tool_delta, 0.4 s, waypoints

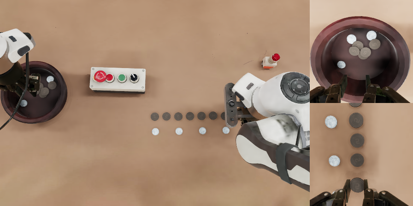R 300 855 123, 0 100 0, -1 0 100, 28. L -370 782 178, -1 97 -22, 100 1 1, 38. Camera 892, 2 98 18, 100 -2 0

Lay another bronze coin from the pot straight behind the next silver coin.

R502501510499500500472 L511492509492509472501
